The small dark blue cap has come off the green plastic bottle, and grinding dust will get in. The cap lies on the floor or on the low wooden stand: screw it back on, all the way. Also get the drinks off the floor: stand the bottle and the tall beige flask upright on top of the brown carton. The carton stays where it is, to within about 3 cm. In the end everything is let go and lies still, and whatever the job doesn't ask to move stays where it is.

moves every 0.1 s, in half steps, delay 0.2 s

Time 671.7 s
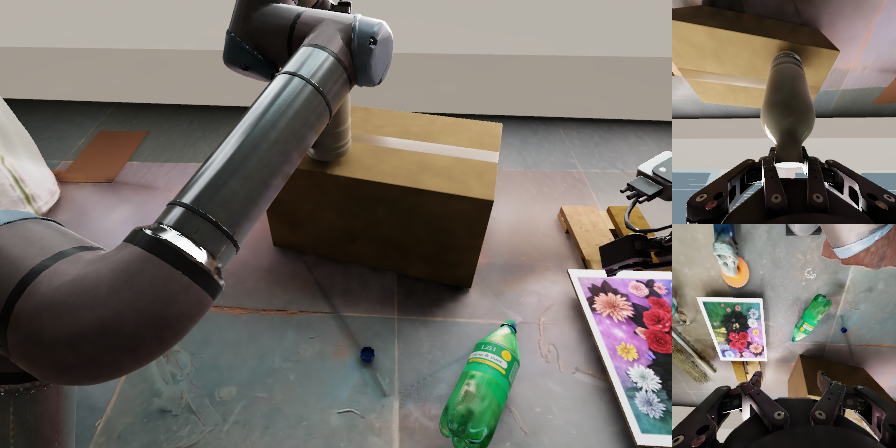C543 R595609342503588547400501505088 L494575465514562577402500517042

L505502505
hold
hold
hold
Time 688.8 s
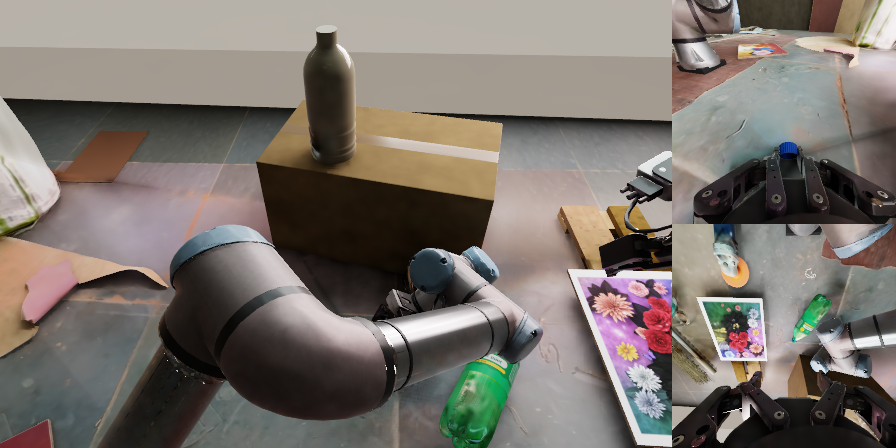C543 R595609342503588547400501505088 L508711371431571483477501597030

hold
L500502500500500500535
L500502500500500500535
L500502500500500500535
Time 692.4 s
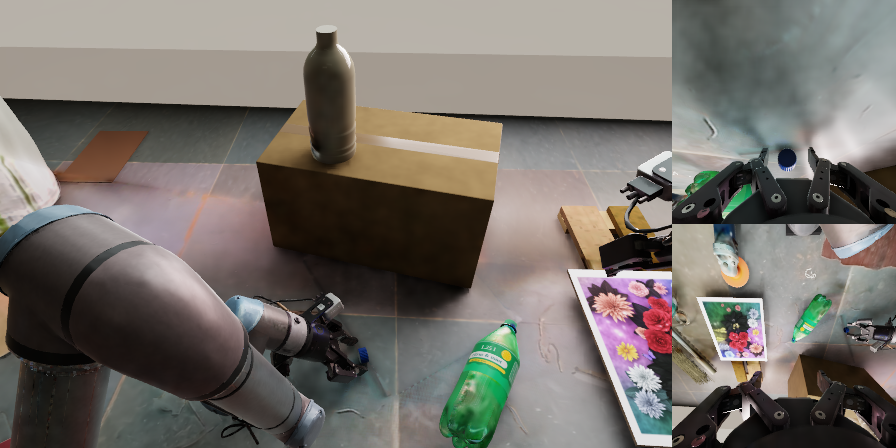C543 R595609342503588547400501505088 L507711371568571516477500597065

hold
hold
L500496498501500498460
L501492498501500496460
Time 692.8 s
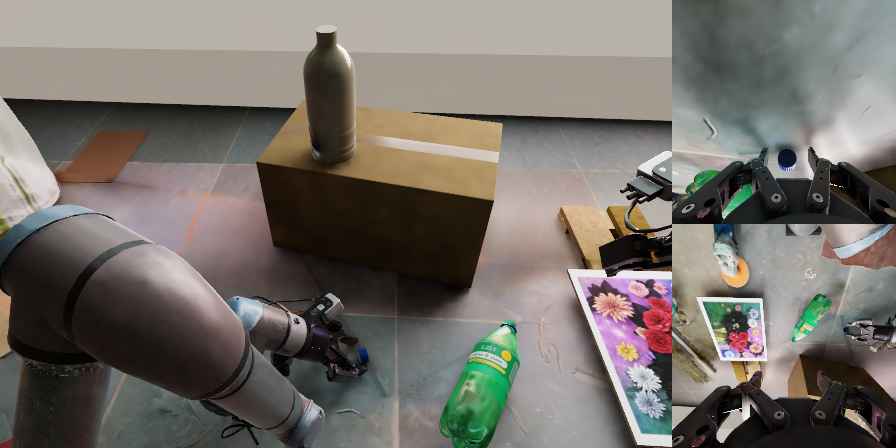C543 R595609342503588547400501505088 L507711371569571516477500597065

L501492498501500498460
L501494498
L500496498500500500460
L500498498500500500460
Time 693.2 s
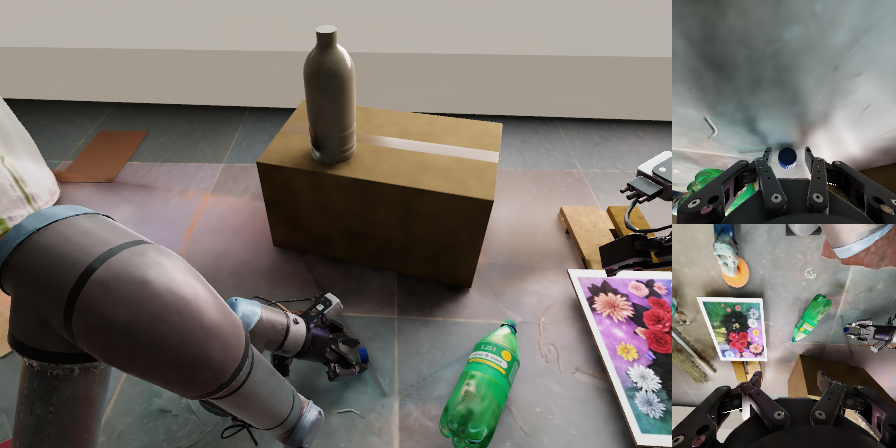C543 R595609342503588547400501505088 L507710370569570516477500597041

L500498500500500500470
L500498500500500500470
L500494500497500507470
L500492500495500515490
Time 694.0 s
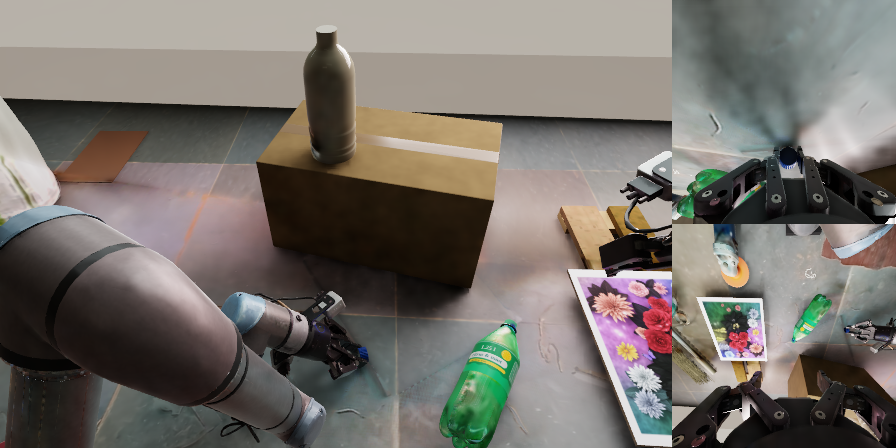C543 R595609342503588547400501505088 L507710370565574515477501597030

L496490499486500565490
L494490499486502565490
L494492499485500567490
L494492499485502567490
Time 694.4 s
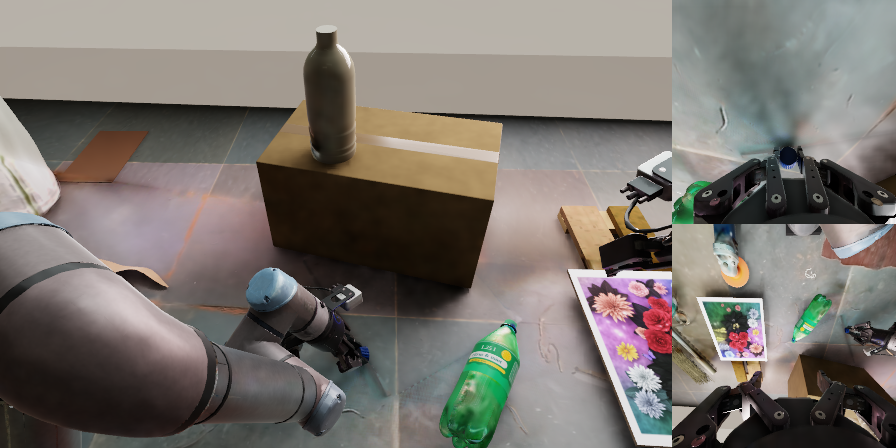C543 R595609342503588547400501505088 L506709370542590509477501597030

L494492499485500567490
L494492499486500565490
L494494499486500565490
L494496499486500565490
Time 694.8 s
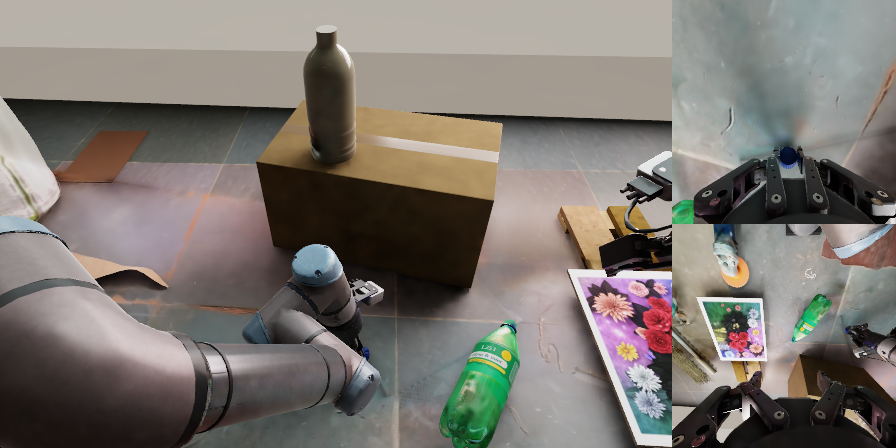C543 R595609342503588547400501505088 L506708370519598504477501597030

L494500499485502567490
L494500499485502567490
L494502499485502567490
L494502499485500567490
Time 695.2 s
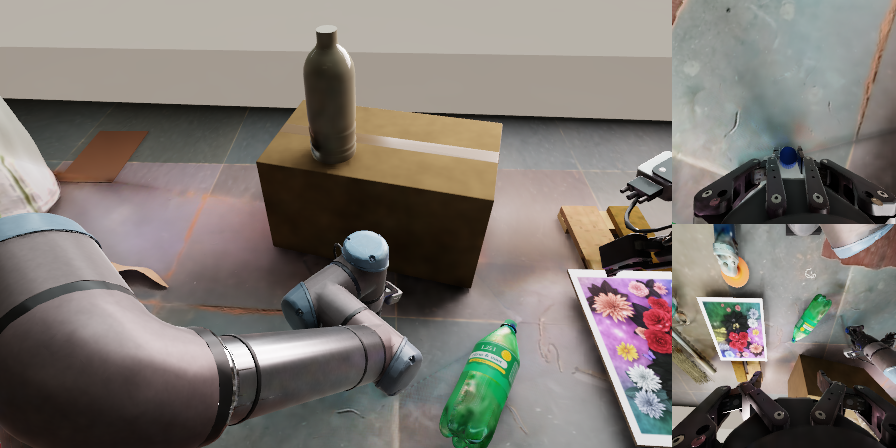C543 R595609342503588547400501505088 L505708370488599497477500597030

L494504499484500565490
L496504499484500565490
L496504501489500550490
L498506500490500545490
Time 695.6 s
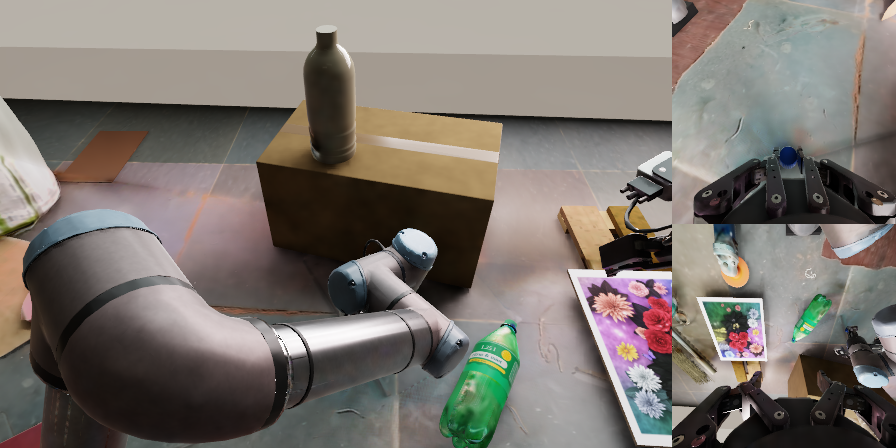C543 R595609342503588547400501505088 L504708370465593491477500597030

L498506500491502541490
L498508500491502539490
L498508500493502532490
L498508500494500528490
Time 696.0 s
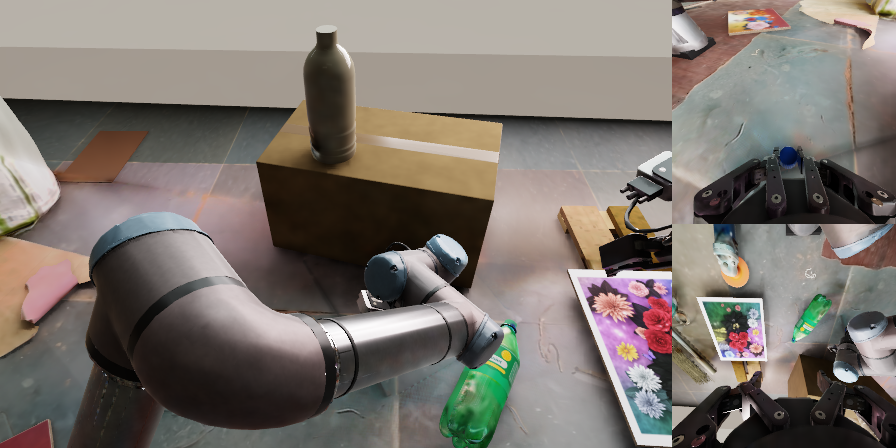C543 R595609342503588547400501505088 L504708369445582487477500597030

L499508502495500524490
L500510502494500520490
L500510502496500517490
L500508502497500513490
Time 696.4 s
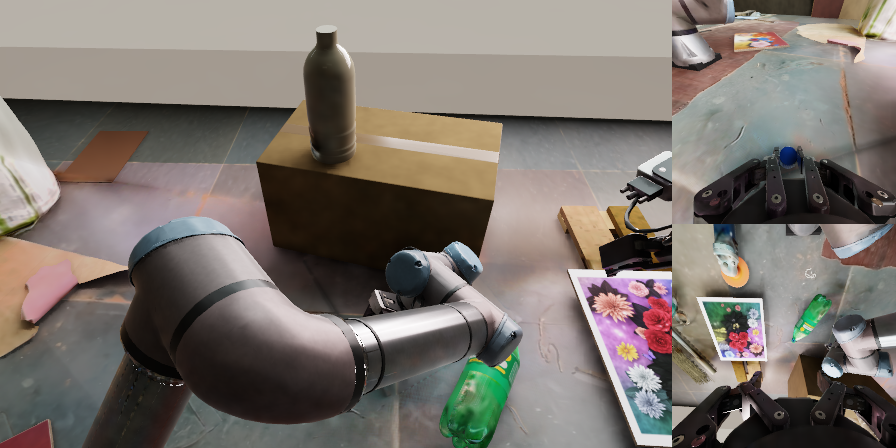C543 R595609342503588547400501505088 L503709369436575485477500597030

L500506500498500509490
L500506500
L500504500
L500504502
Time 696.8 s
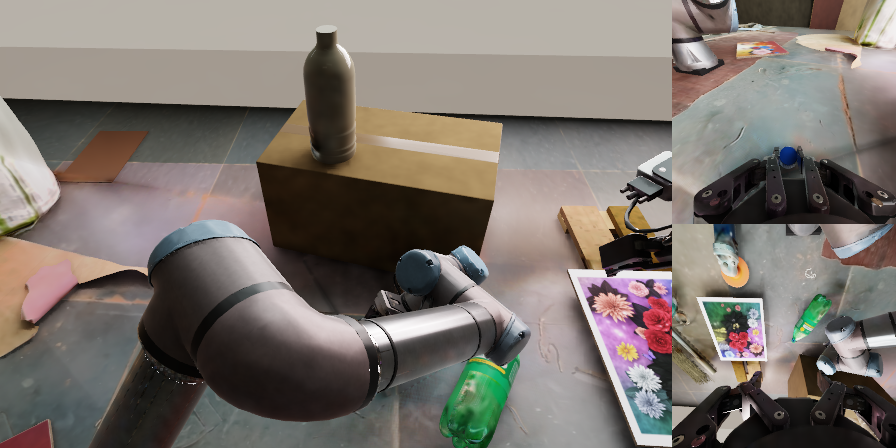C543 R595609342503588547400501505088 L503709369433572484477500597030

L500504502
hold
hold
hold
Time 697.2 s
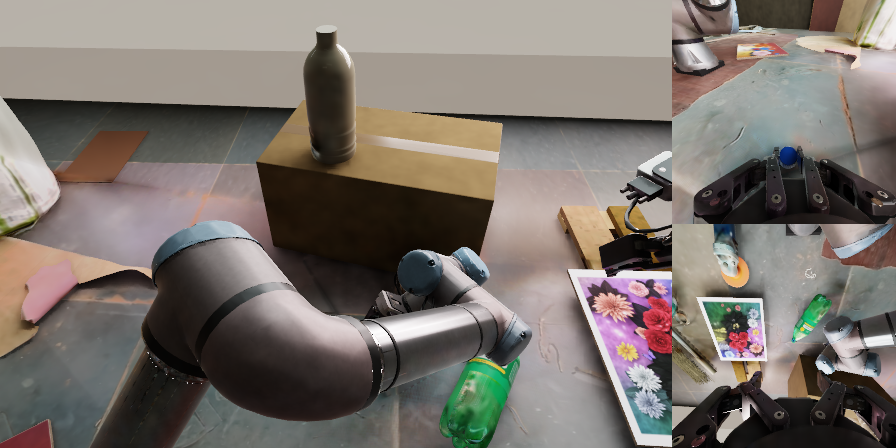C543 R595609342503588547400501505088 L503710370432571484477500597030

hold
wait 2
L500498500500500500535
L500498500500500500535
L500498500500500500535
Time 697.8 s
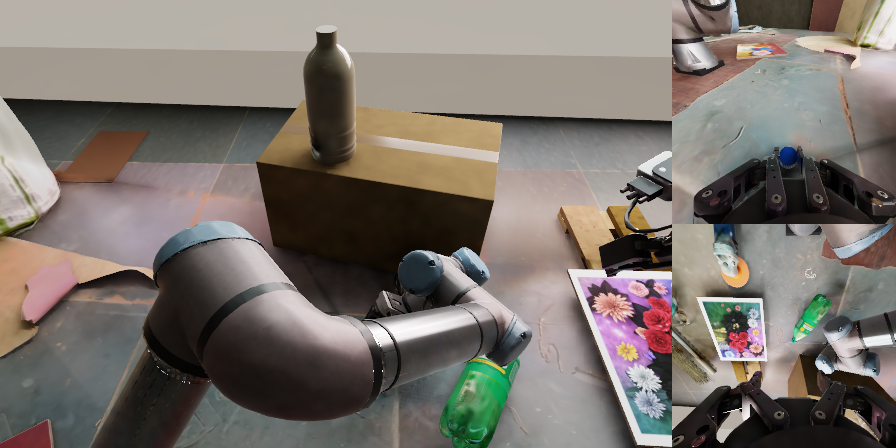C543 R595609342503588547400501505088 L504710370432571484477500597030

L500498500500500500535
L500498500500502492532
L500498500501506485517
L500498500503510470500
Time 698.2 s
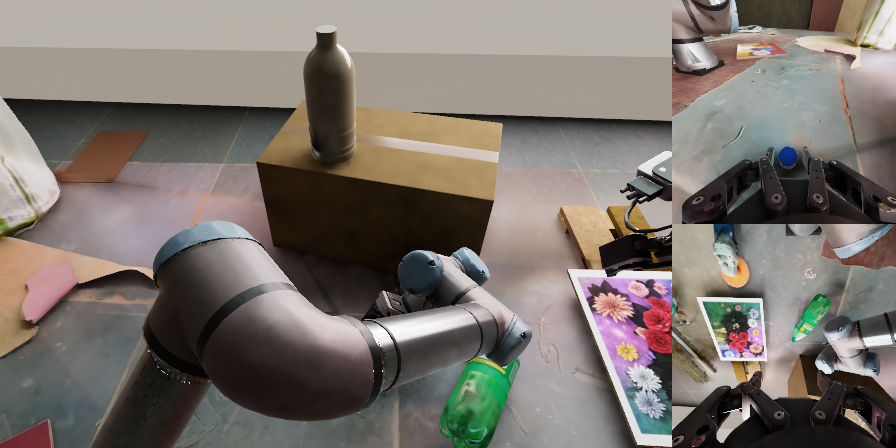C543 R595609342503588547400501505088 L504710370432571484477500597062

L502500500503516458500
L502502500505518450500
L502502500505520443500
L502502500505522441500
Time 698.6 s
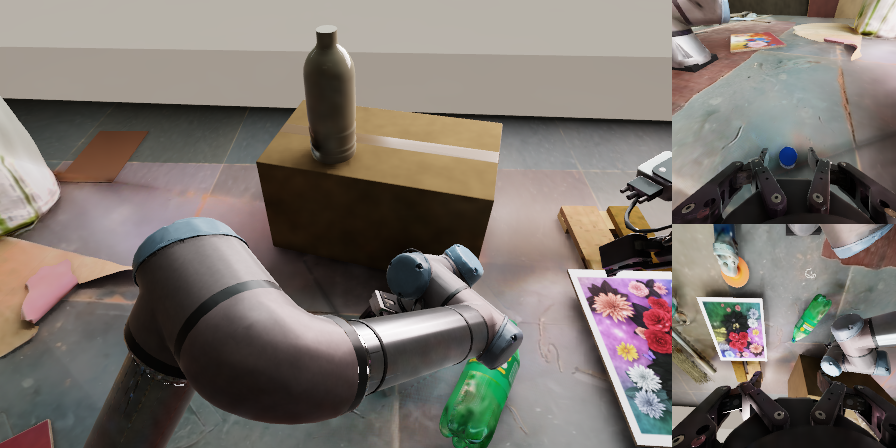C543 R595609342503588547400501505088 L504710370441580487482502598065

L502502500506522439500
L504504501506522439500
L504504501506522437500
L504504501506522437500
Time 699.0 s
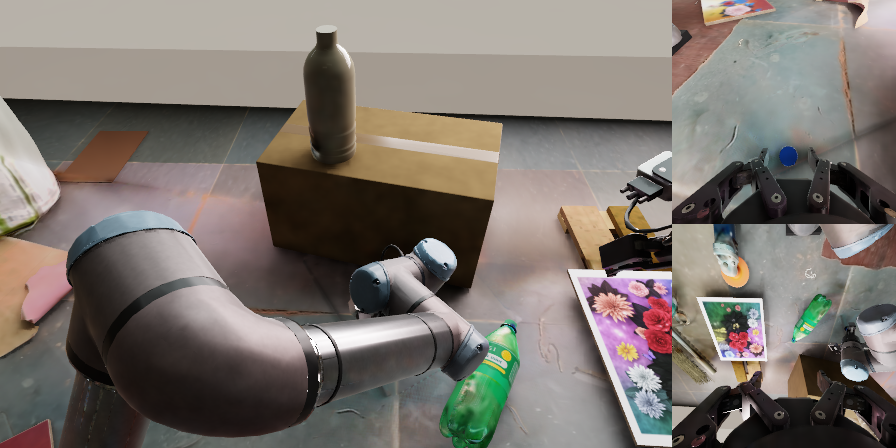C543 R595609342503588547400501505088 L504711370462592494491503600065

L504504499506524437500
L502504500506520445500
L502502500504518454500
L502502500503512469500
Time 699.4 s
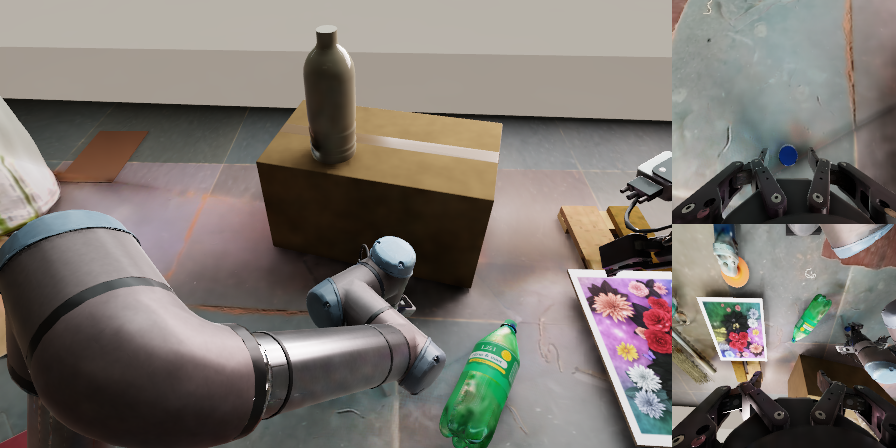C543 R595609342503588547400501505088 L504711370486599498501502600065

L502500500501508479500
L502500500502504489500
L500500500501502494500
hold
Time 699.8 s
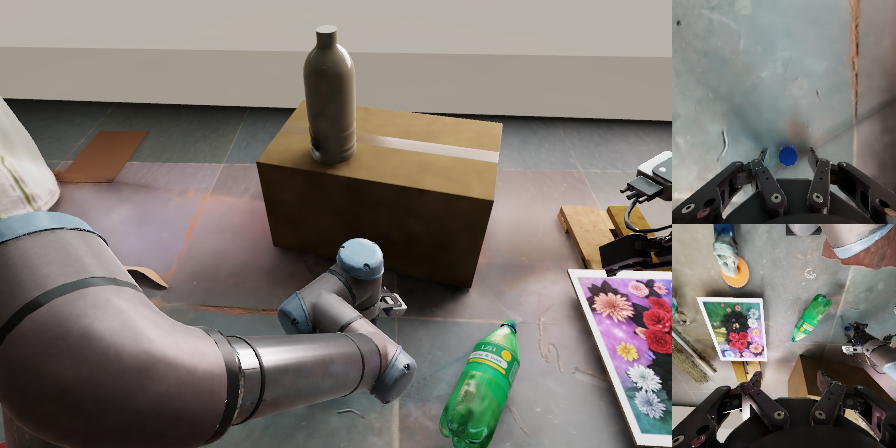C543 R595609342503588547400501505088 L504712370499600500506500600065

hold
hold
hold
hold
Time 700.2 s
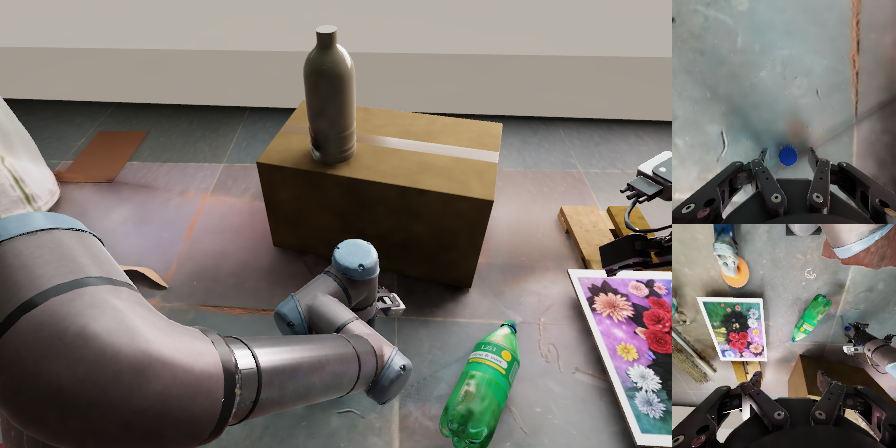C543 R595609342503588547400501505088 L504712370500600500507500600065

hold
hold
L500500500500500502460
L500500500500500502460
L500498500500500500460
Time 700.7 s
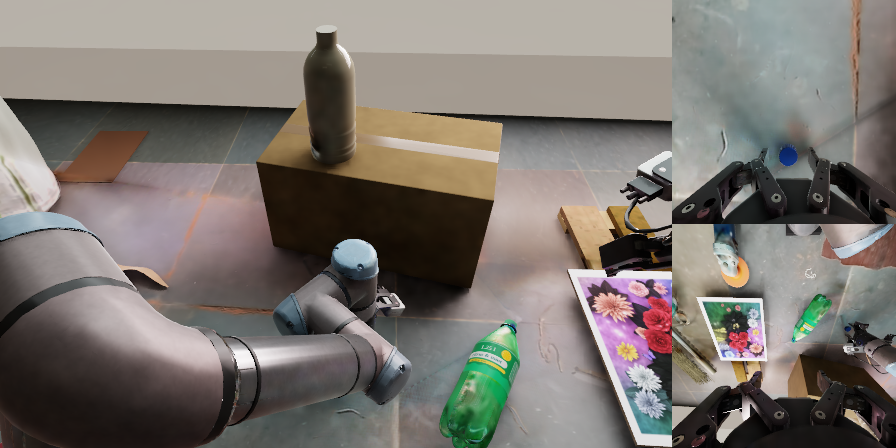C543 R595609342503588547400501505088 L504712370501600500507500600065

hold
L502498500500500500460
L502498500500500500460
L502498500500500500470
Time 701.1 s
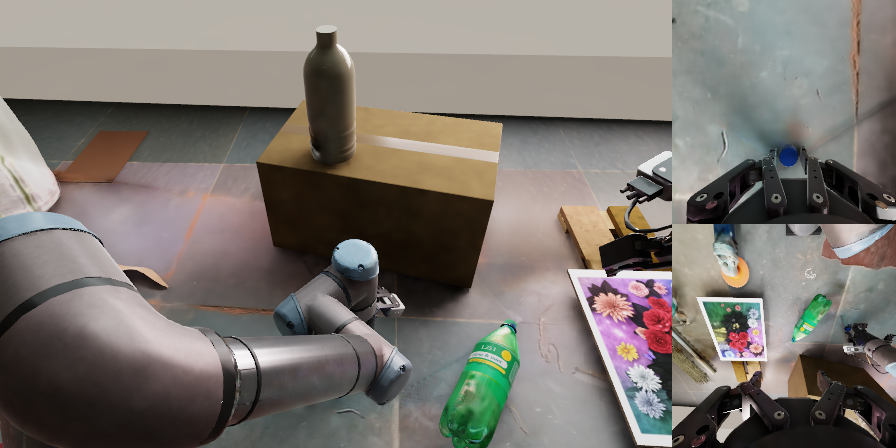C543 R595609342503588547400501505088 L504712370500600500507500600031

L502498500500500500470
L500498500500500500470
hold
L499480502500502500490
L497462503500504500490
L491432506500512500490
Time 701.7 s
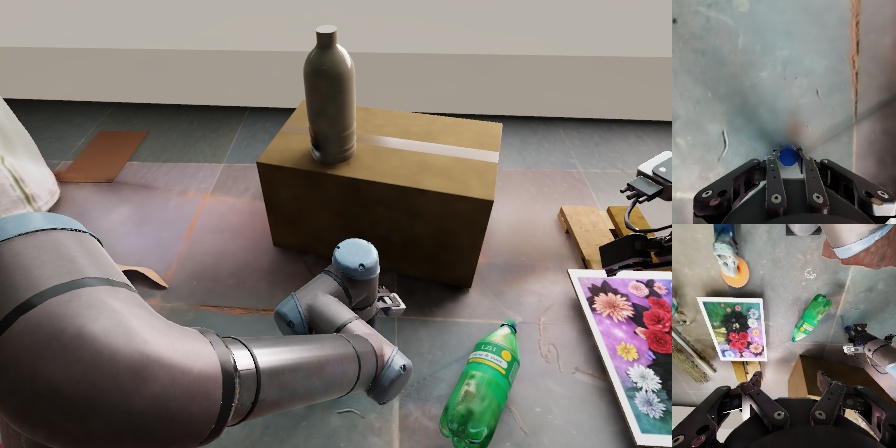C543 R595609342503588547400501505088 L505711370500600500507500600031

L486408511500518500490
L479380517500530500490
L472358521500538500490
L467342526500546500490
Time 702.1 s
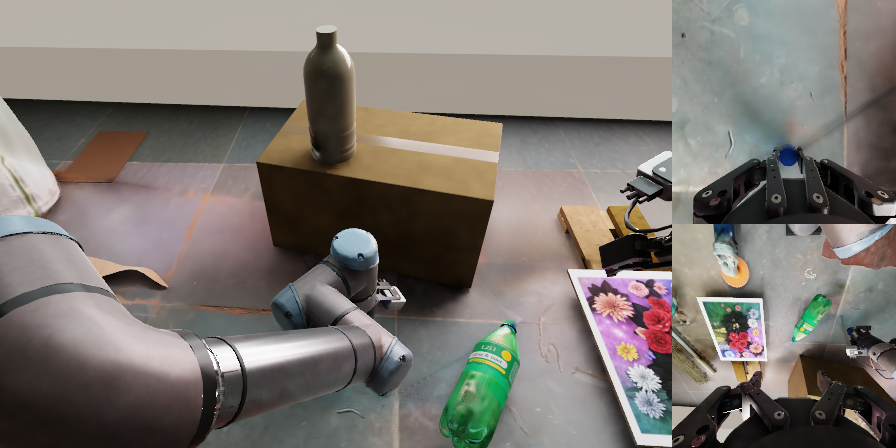C543 R595609342503588547400501505088 L504702371500600500512500599031

L461332527500552500490
L458328530500556498490
L456324531500558498490
L467366524500546498490
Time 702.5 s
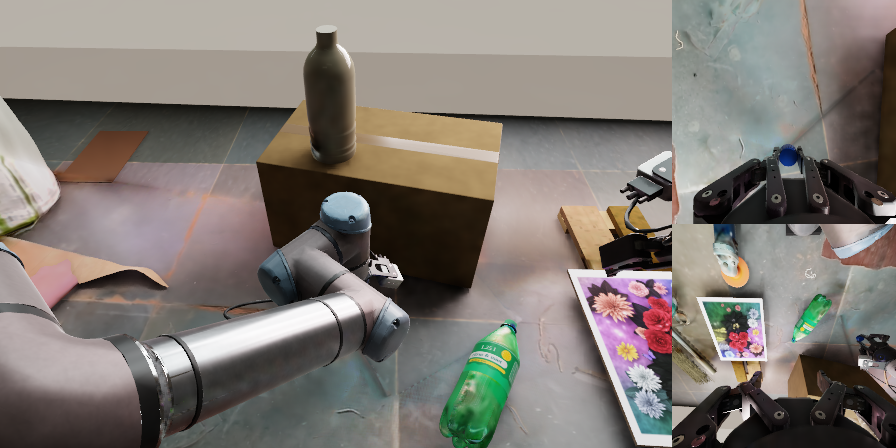C543 R595609342503588547400501505088 L500686373500600500529500596031

L467366524500546500490
L465364525500548500490
L461350527500552500490
L458338530500556500490
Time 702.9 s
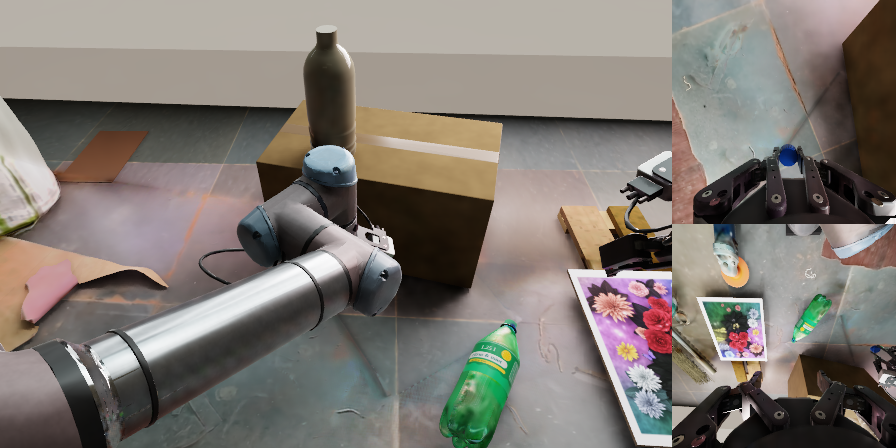C543 R595609342503588547400501505088 L496666377501600500551500586031

L458330532500558500490
L456326533500560500490
L460336530500556498490
L461346527500552498490
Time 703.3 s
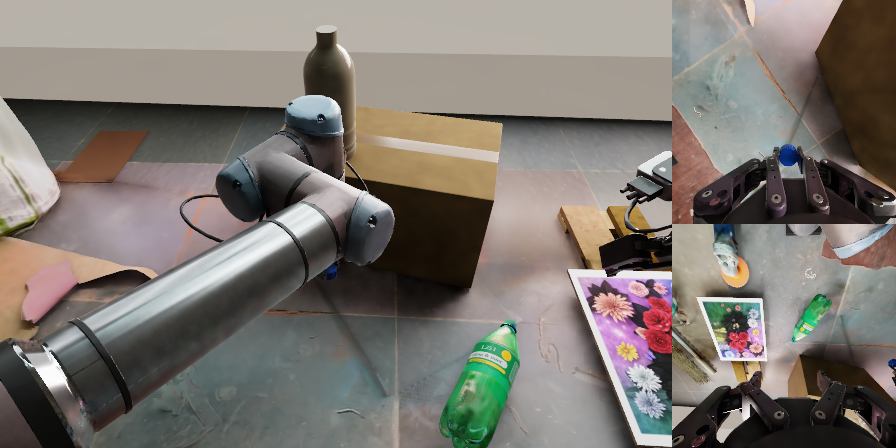C543 R595609342503588547400501505088 L491646381500600499569500572031

L466370522500544498490
L472388519500538500490
L481424515498528500490
L488454509498518500490
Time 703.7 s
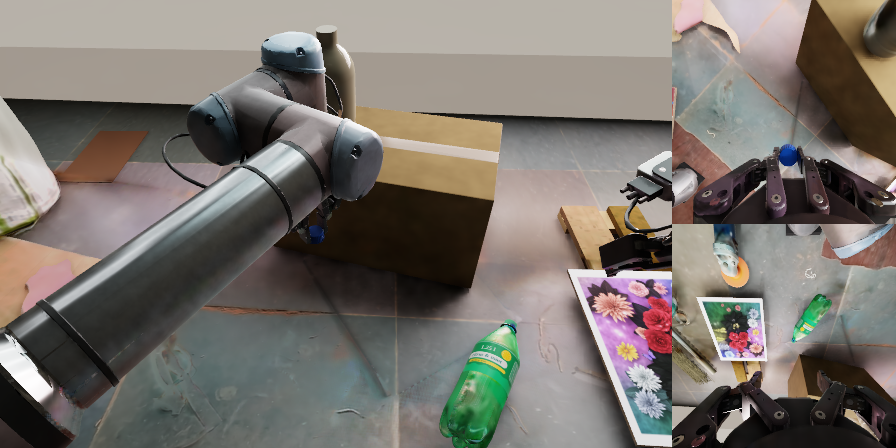C543 R595609342503588547400501505088 L487630384501600499582499558031

L493478506498510500490
L497492503
hold
hold
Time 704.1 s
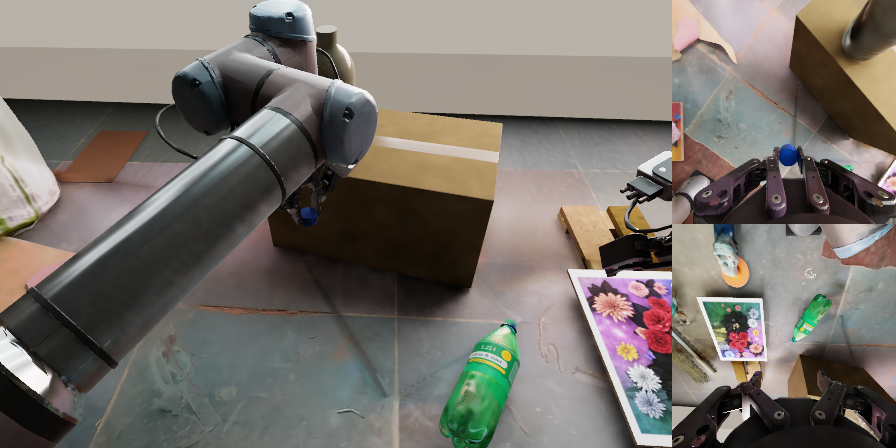C543 R595609342503588547400501505088 L485622385501600499587500550031

hold
hold
hold
hold
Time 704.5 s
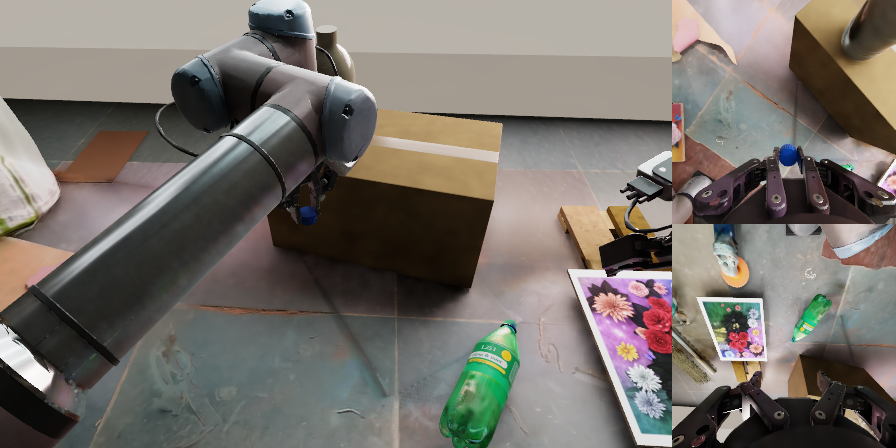C543 R595609342503588547400501505088 L485622385501600498587500549031

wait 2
R500500500499462480500
R500500500497424460500
R500500500496388439500
R500500500495364427500
R500500500494350421500
R500500500495344417500
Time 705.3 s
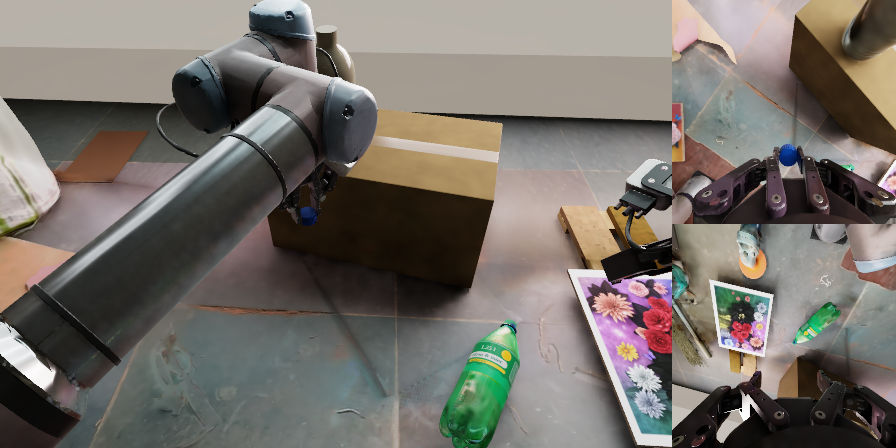C543 R595609342503588547406518473088 L485622385501600499587500550031

R500500500495342415500
R500500500494340413500
R500500500497376433500
R500500500497412451500
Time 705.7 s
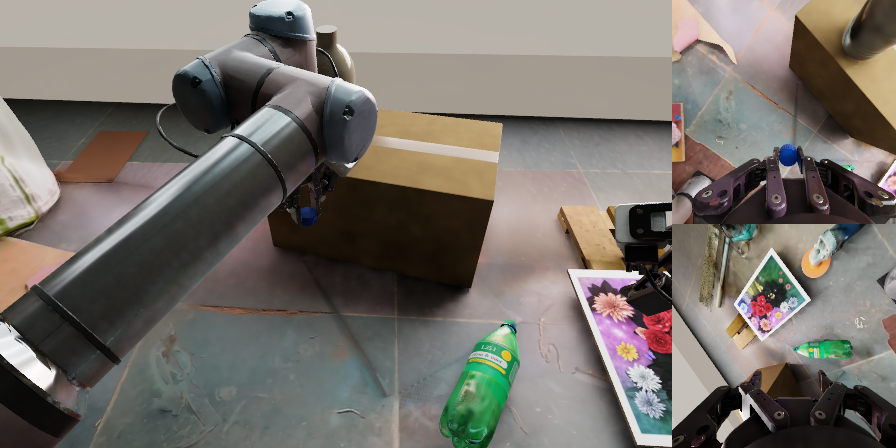C543 R595609342503588547450542425088 L485622385501600498587500550031

R500500500498446472500
R500500500498472484500
R500502500498486492500
R500502500499494496500
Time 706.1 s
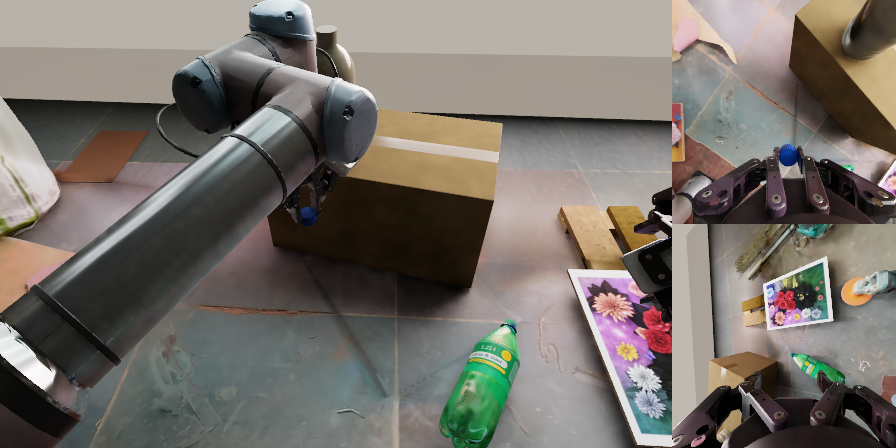C543 R595609342503588547486547413088 L485622385501600498587500550031

hold
R504508507498494499500
R510534526491484498500
R519574555482466494500
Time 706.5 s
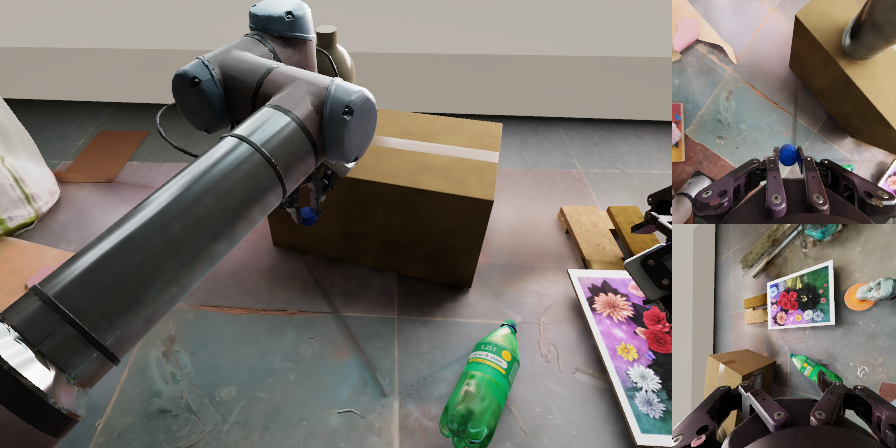C543 R595609342503588547491547412088 L485622385501600499587500550031

R520624588473444488500
R515680618463424482500
R497734638456406479500
R489696611465422483500
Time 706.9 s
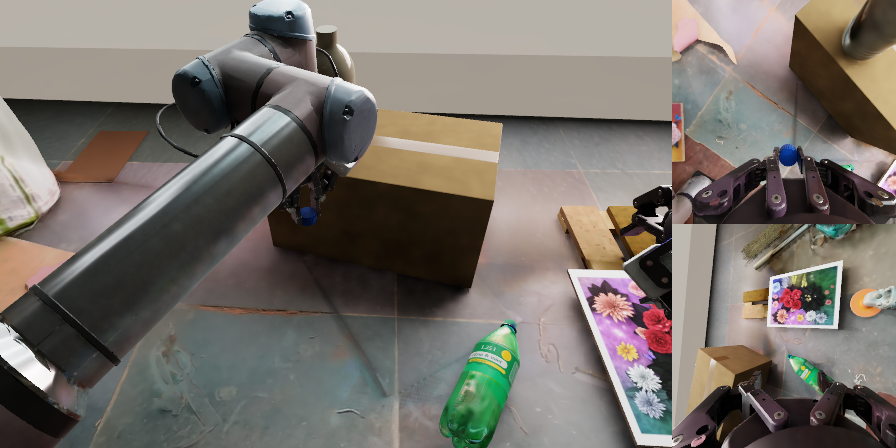C543 R598619350499592540508540409088 L485622385501600499587500549031

R467726612463414482500
R444748603461408480500
R448700578468426485500
R432720569465422483500
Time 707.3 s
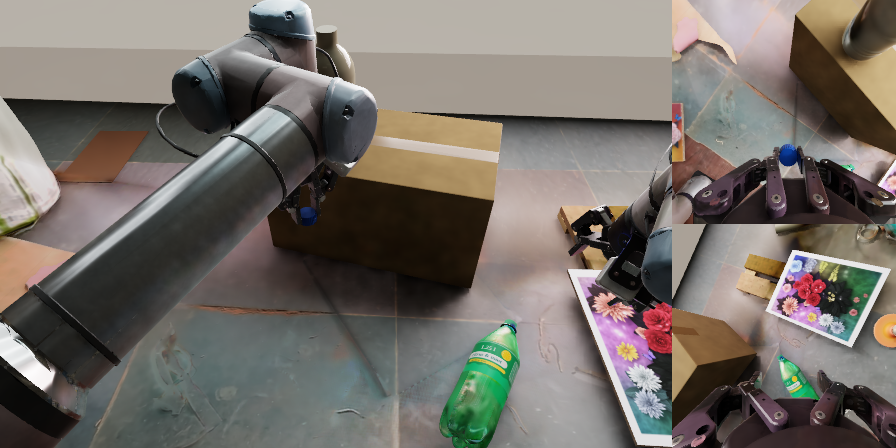C543 R596646365496597523544523413088 L485622385501600499587500549031

R422720555468422485500
R420712543470426484500
R429676529475438489500
R448622516482458492500
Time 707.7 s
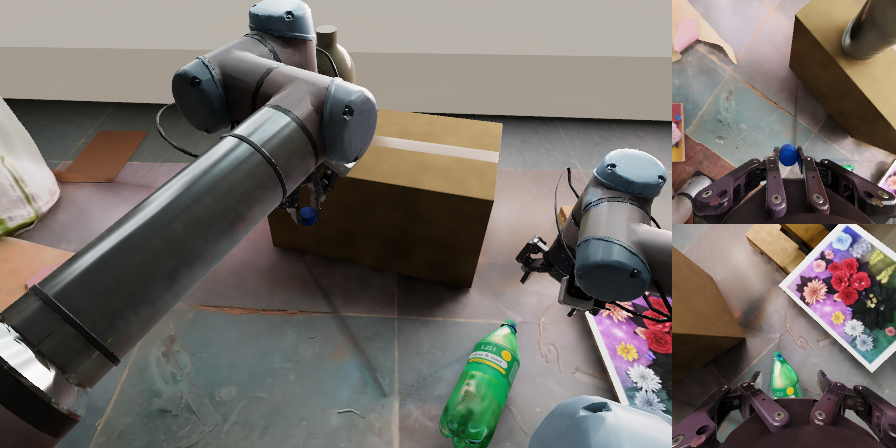C543 R589669373497599510569509428088 L485622385501600499587500549031

R469574507489476496500
R484540502493488497500
R492520500
R496508499
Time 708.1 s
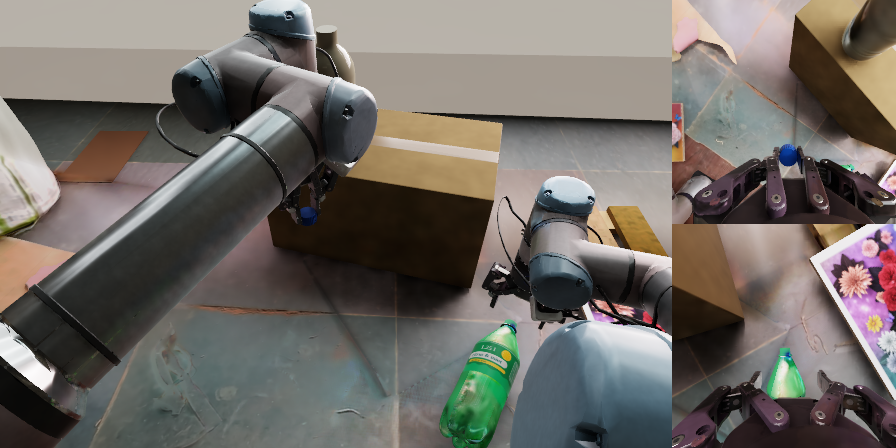C543 R582686376500600500583500444088 L485622385501600499587500549031

R498504500
hold
hold
hold
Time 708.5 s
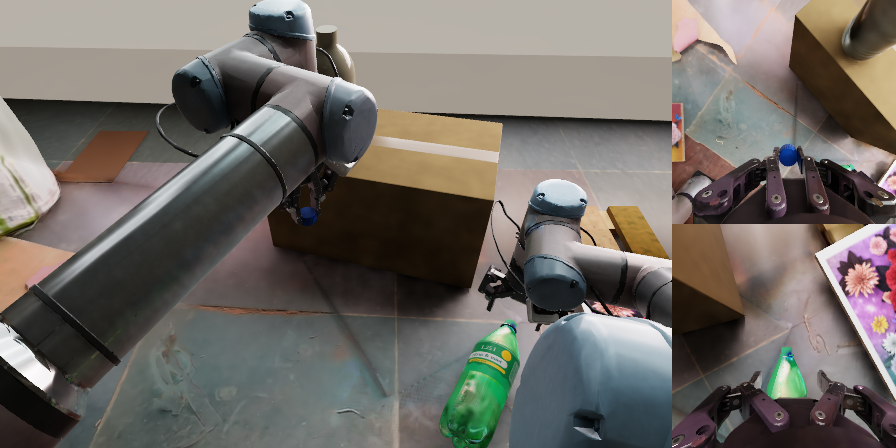C543 R581688376500600500584500445088 L485622385501600499587500549031

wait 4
R500524502
R499580504
R499632502
R495646497
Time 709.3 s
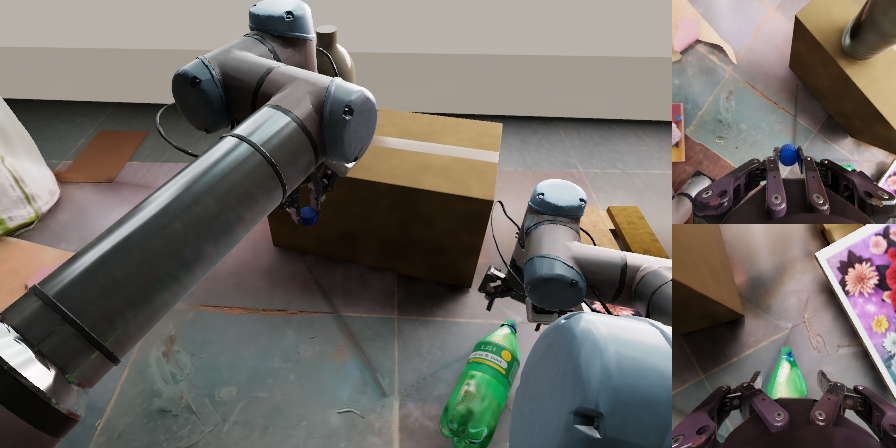C543 R582689376500600500584500445088 L485622385501600499587500549031

R495618495
R495580495
R495544495
R497524497
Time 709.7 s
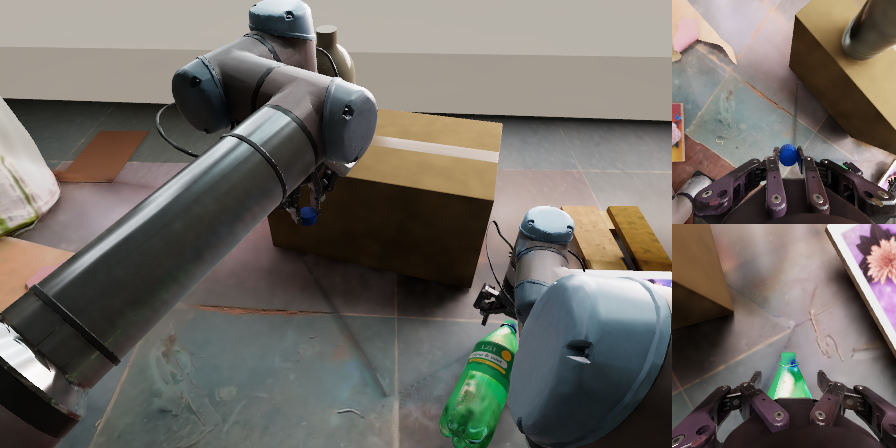C543 R581704376500600500583500445088 L485622385501600499587500549031

R497512497
R498506499
R498504499
hold
